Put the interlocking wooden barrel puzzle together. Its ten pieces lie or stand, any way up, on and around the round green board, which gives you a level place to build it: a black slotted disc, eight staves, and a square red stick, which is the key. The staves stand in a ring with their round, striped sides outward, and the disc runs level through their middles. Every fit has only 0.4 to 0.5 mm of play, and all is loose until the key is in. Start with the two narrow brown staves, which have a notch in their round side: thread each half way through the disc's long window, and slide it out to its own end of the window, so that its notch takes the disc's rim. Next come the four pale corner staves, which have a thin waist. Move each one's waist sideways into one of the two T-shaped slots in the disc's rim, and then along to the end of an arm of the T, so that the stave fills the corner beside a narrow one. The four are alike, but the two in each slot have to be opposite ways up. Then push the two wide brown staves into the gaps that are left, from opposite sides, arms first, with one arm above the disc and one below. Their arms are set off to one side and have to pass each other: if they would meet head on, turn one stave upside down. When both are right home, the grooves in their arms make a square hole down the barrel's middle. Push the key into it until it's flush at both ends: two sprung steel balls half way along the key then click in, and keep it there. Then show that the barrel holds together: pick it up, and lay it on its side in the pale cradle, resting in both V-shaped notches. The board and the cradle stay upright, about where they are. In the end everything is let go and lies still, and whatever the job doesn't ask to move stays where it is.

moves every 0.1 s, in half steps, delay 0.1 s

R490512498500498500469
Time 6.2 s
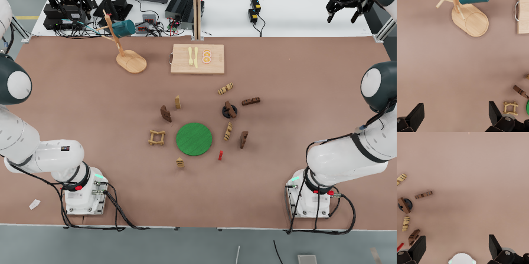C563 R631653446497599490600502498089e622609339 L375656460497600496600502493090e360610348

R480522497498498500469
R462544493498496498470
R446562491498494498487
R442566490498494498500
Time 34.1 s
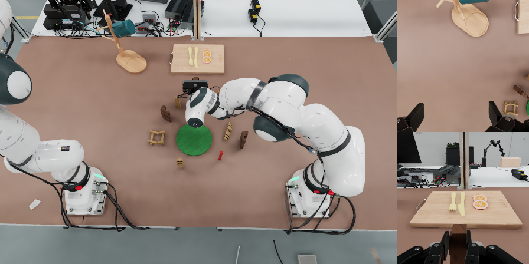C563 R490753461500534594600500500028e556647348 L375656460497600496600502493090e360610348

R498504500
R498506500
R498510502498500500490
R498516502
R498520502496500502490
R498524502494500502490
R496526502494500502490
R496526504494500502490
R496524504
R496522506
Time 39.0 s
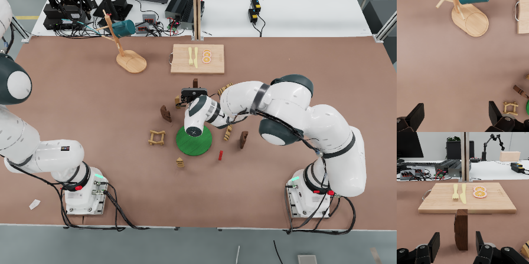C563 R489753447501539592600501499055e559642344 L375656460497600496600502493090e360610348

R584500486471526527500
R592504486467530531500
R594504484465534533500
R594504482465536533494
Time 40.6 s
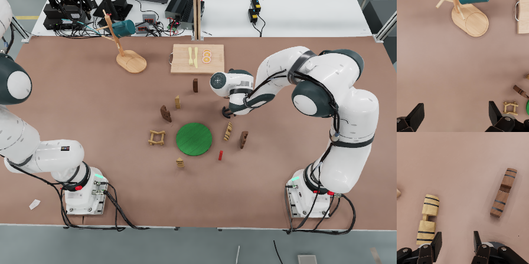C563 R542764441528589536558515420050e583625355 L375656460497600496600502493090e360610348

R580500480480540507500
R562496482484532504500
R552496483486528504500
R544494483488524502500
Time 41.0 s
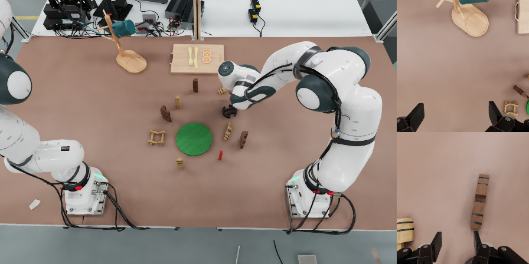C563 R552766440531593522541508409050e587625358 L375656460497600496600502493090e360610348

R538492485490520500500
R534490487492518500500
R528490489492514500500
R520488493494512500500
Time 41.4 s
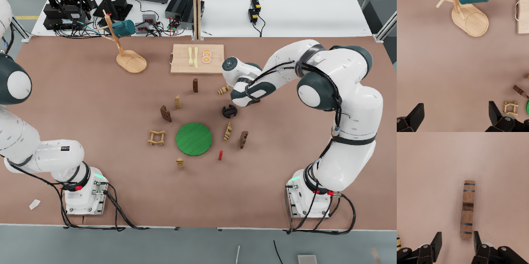C563 R556767439533593515533504406050e588625359 L375656460497600496600502493090e360610348

R520488495494510500500
R518488498496510500500
R520488497496512500500
R516486500496510500500
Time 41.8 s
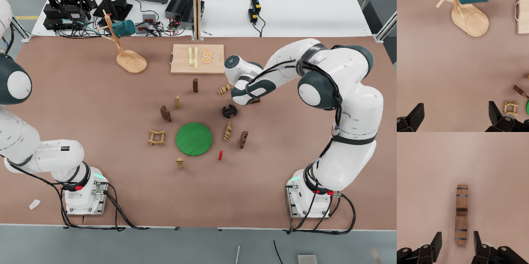C563 R559768438533594510528501404050e589625359 L375656460497600496600502493090e360610348

R510486500498506500500
R504486502
R500484502
R500484502
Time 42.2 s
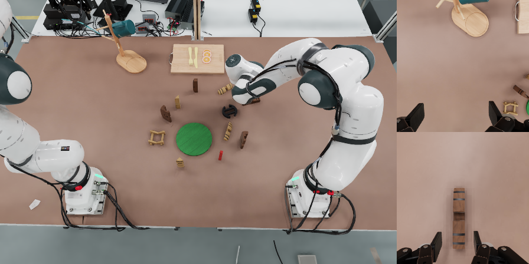C563 R561768437534594508525500403050e589624360 L375656460497600496600502493090e360610348

R500484502
R502486502
R500490504
R500496502
hold
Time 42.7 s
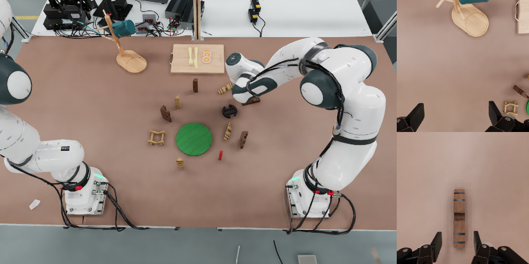C563 R561766438533594508524500403050e590624359 L375656460497600496600502493090e360610348

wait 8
R502506502
R502510502
R506518502
R508526504
R510532506
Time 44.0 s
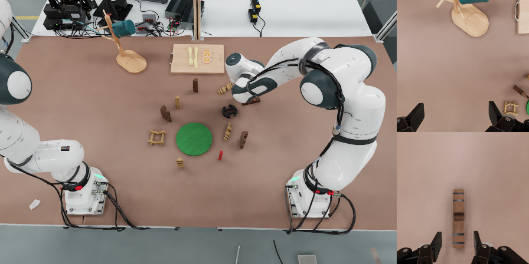C563 R561767437534594508524499403050e590624360 L375656460497600496600502493090e360610348

R510534508
R508530510
R508528510
R508524510
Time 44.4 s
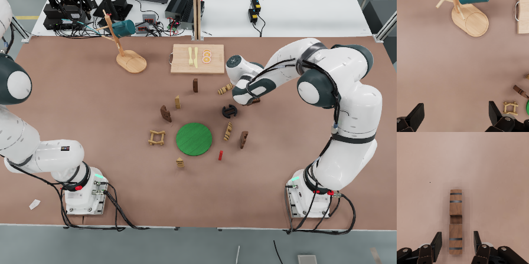C563 R563770437534594507524498403050e589626361 L375656460497600496600502493090e360610348

R508522512
R506516512
R506514512
R506514510
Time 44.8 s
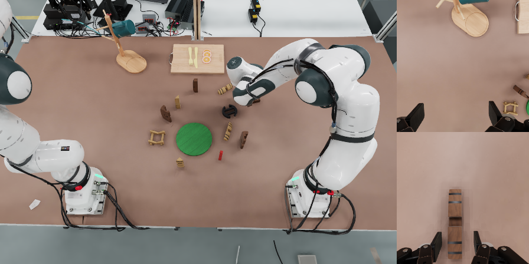C563 R563773437534594506524498403050e588627363 L375656460497600496600502493090e360610348

R504510510
R504508510
R504506510
R504506510
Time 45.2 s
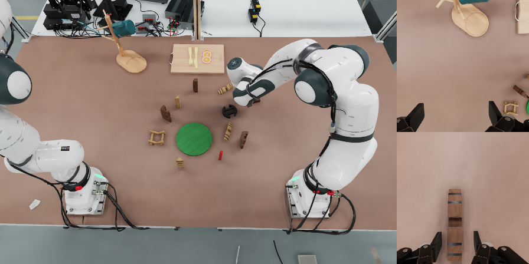C563 R564774437534594506524498403050e588627363 L375656460497600496600502493090e360610348

R504504512
R504504508
R504504506
hold
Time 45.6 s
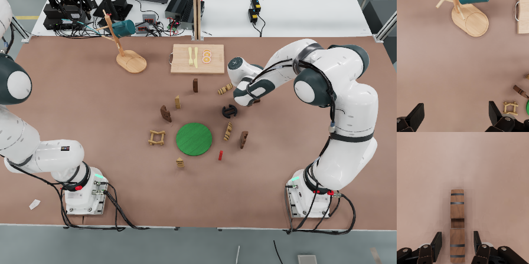C563 R564774438533594507524499403050e588627363 L375656460497600496600502493090e360610348

hold
hold
R500498496
R500498496
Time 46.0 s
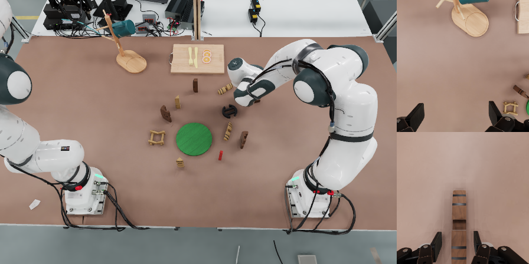C563 R564775439533594508525499403050e588628364 L375656460497600496600502493090e360610348

R500498496
R500498496
R500496496
R500496498
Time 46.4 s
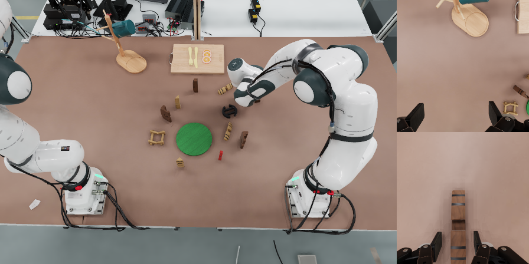C563 R564775438534594508525500403050e588628364 L375656460497600496600502493090e360610348

R500496500
R500496500
R500496500
R502496500
R502498500
hold
R502500498
R500500498500500502460
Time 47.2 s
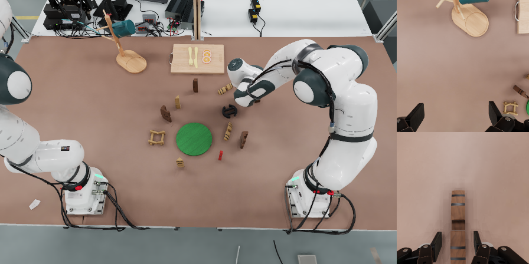C563 R564775438534594508524500403050e588628363 L375656460497600496600502493090e360610348

R500500498500500502460
R502500498498500500460
R502498498498500500468
R502498498498500500479
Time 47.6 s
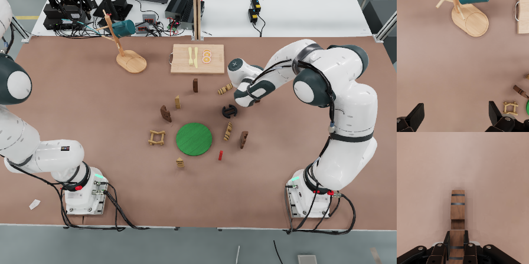C563 R564775438533594509525500403021e588628363 L375656460497600496600502493090e360610348

R502498498498500500479
R502498498498500500479
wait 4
R502494500
R500486500
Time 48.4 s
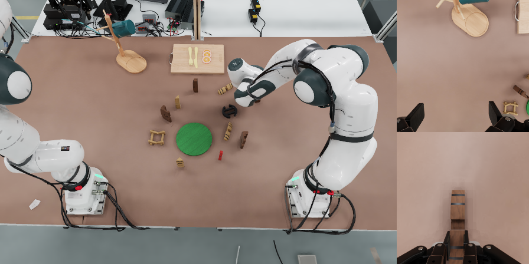C563 R564775438534594508524500403021e588627363 L375656460497600496600502493090e360610348

R494468498
R490450498500502502490
R466434495500504502490
R444422489498508502490
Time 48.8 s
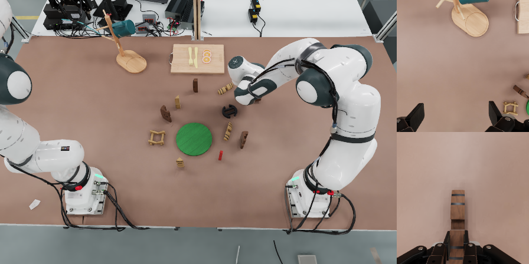C563 R564769439534594509524500403021e590625361 L375656460497600496600502493090e360610348

R420428486498510502490
R404440488498510502490
R402458495500510502490
R398474497500512500490
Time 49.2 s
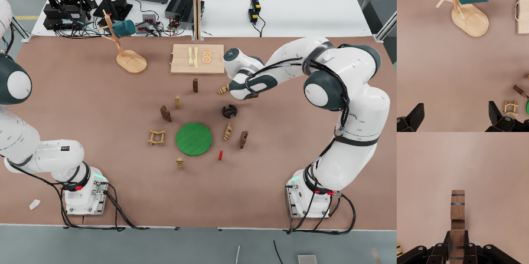C563 R554758436533594507521500402021e591622357 L375656460497600496600502493090e360610348

R396484497500512500490
R394492499500512500490
R388502501500512500490
R384510503500514500490
